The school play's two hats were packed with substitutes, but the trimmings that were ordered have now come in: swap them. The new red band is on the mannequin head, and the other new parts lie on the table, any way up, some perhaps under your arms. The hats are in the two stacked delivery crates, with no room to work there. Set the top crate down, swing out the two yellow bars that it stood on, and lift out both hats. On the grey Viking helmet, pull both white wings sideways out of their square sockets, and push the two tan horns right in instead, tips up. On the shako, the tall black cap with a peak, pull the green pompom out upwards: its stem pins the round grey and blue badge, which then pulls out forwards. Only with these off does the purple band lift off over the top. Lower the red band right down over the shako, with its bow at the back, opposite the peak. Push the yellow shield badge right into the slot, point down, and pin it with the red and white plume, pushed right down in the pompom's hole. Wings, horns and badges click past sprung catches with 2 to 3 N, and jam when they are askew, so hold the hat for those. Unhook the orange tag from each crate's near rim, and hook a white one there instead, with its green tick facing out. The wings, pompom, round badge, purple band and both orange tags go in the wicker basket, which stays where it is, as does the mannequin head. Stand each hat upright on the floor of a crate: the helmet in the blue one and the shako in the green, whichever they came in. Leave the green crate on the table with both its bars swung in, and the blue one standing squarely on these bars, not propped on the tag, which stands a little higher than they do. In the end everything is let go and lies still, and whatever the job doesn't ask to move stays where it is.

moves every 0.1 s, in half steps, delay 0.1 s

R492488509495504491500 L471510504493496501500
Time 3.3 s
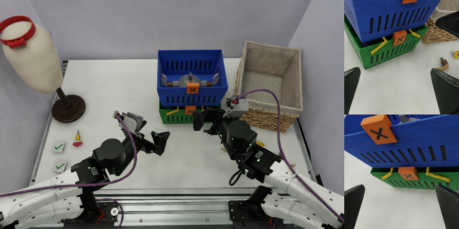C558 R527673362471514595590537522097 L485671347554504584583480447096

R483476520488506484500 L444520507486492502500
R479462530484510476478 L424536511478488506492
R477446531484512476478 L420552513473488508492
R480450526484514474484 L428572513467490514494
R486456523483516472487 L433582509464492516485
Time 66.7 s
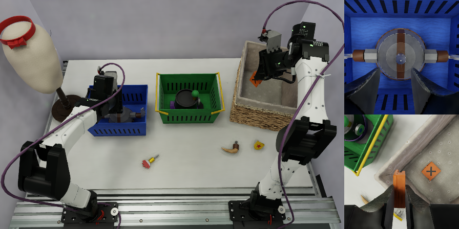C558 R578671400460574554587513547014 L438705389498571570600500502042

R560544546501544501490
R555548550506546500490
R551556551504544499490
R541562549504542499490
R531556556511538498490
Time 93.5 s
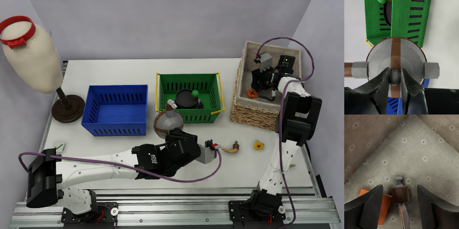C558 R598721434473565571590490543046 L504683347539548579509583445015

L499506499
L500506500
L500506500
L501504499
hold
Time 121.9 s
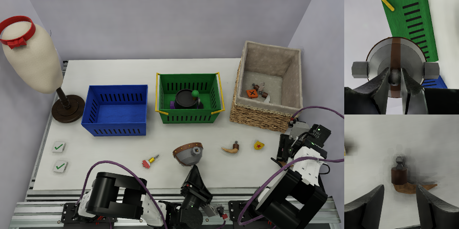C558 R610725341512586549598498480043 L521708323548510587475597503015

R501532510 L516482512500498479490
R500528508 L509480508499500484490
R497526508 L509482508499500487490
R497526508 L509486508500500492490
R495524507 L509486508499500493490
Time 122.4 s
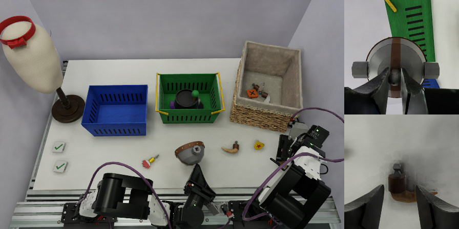C558 R611729342512586549598498480043 L522708324547507588482598502015

R494524505 L510488505499502493490
R494524505 L508492503
R493522504 L506496500
R491520502 L504498499
R491516502 L506498497
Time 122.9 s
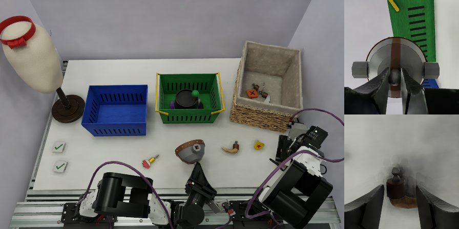C558 R611731343512586550598498480043 L523707325546506588485599501015

R493514501 L504500499
R493512498
R496508498
R497502500500502500492
R499500501500502500492
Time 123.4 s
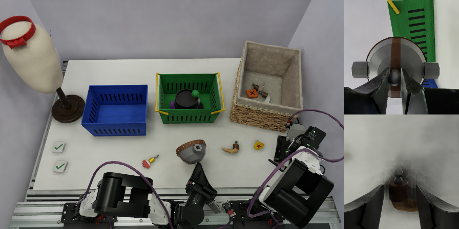C558 R610733343511586549598499481042 L523707325548506588486599501015

R500500500500502500494
hold
hold
hold
R503500497499500499464
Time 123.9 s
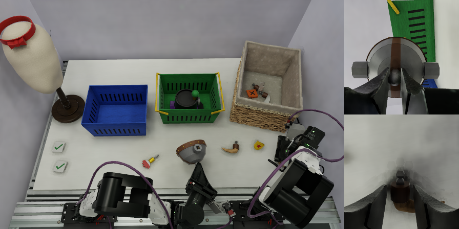C558 R610733344511586550598499480036 L524707325548506588486599501015

R503500497499500499464
R503500497499500499477
R503500497499500499477
R501500499499500499477
hold
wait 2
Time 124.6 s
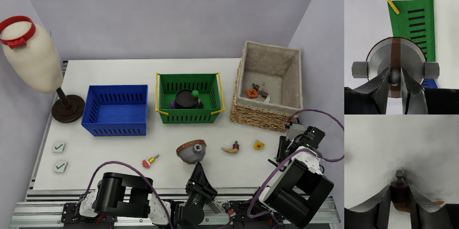C558 R610733343511586549598499480024 L524707325548506588486599501015

hold
R501484499
R500470500
R500454500
R501440501
R480428507504500504490
R454426506502500511490
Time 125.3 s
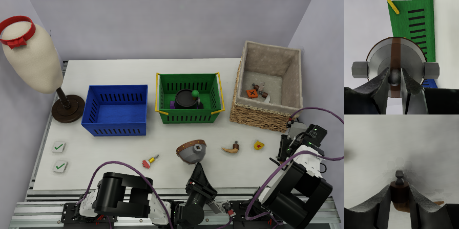C558 R610728343512586549598498480024 L524707325548506588486599501015

R426432502497502524490
R411440499494504535490
R412450495492508539490
R407454492490508546490
R401448492490510549490
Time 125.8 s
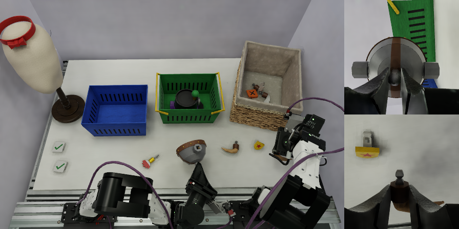C558 R600718345503588547598508480024 L524707325548506588486599501015

R410448495493508546490
R403442493490510549490
R394438490487510555490
R383430487481512560490
R379426485478514563490
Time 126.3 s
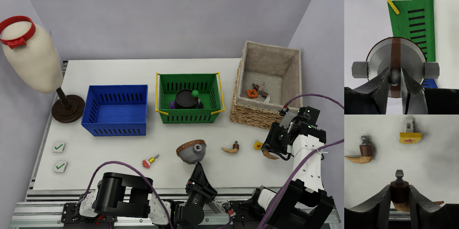C558 R586710344485589543592528474024 L524707325548506588486599501015

R379428476472516565490
R381428472468516563490
R386426468464516562490
R387424470461516562490
R393422467457518560490
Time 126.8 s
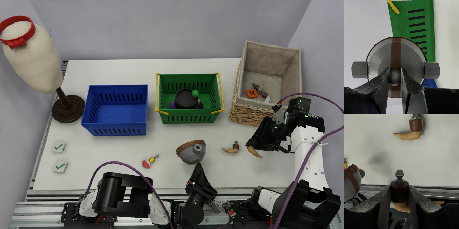C558 R568699343462586532579549463024 L524707325548506588486599501015

R396422467456518558490
R400420466453518556490
R403420466450518553490
R406420467448518552490
R410422468445518549490
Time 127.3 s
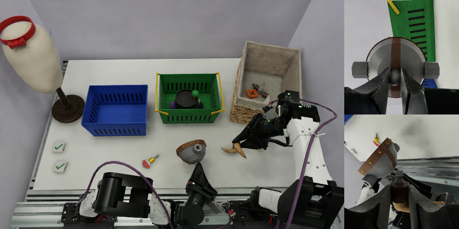C558 R552689339443580518562557445024 L524707325548506588486599501015

R415424468444518548490
R418424471441516545490
R422426473440516543490
R425428476438516542490
R429432478437516538490
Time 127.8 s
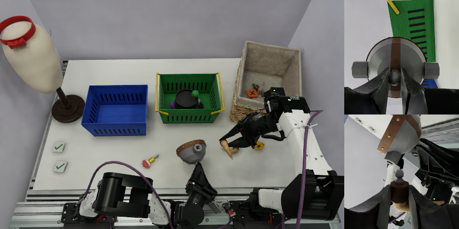C558 R539682336429570501547549426024 L524707325548506588485599501015

R432434481436516536490
R434442484434514535490
R437448487433514533490
R441462491432512532490
R446472494435512529490
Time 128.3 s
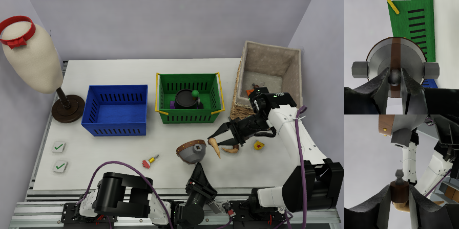C558 R528677333420558485537529412024 L523707325548506588485599501015

R459478496445510525490
R469488498458508522490
R477490502471508518490
R480494499475506517490
R483494499479506516490
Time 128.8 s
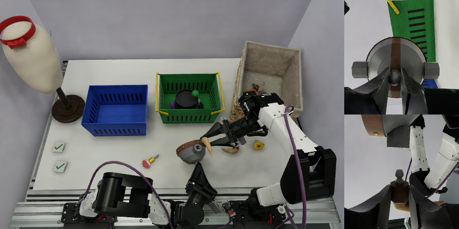C558 R523678333416548476533511406024 L523707325548506588485599501015

R483494499479504516490
R483494499481504515490
R483496499481504515490
R487490498482504513490
R490484498484504515490
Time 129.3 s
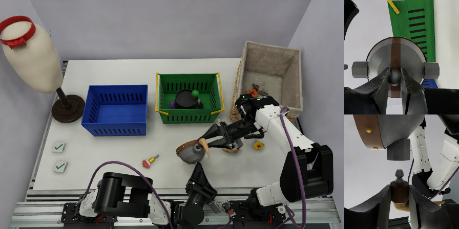C558 R521681333415546475532507405024 L523707325548506588486599501015

R490480498485504513490
R492478497485502513490
R493480495485502513490
R492478494485502513490
R493480493487502512490
